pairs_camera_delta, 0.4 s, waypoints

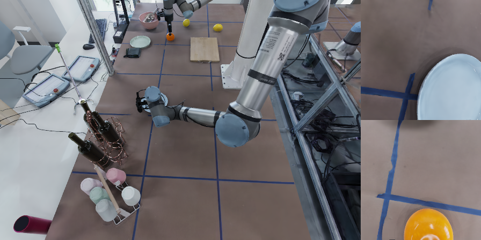R -95 -786 1669, 1 56 83, -12 -82 56, 88. L -158 -73 1184, -8 17 98, -19 -97 15, 88. Camera 1001, -1 -56 -83

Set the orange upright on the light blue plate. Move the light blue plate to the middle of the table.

R: position x=+0 y=+9 z=+13 | L: position x=+0 y=+13 z=+15 rotation rx=+0.1 ry=+0.1 rz=-0.1 grip=-41
